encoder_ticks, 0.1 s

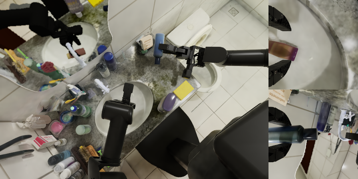R joints -5 -58 46 -93 59 4 -47, 448 -202 171, 75 64 18, -30 9 95, 47. L joints -30 30 -56 -102 39 78 9, 376 113 -57, 22 -11 -97, -78 -62 -11, 80. Camera 252 142 912, 15 -14 -98, -65 -76 0
1993,1385,2575,988,2725,2092,1511,47,1705,2394,1411,892,2493,2941,2145,80

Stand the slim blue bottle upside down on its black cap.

2022,1328,2578,989,2866,2202,1471,2,1548,2390,1220,933,2466,2967,1985,80
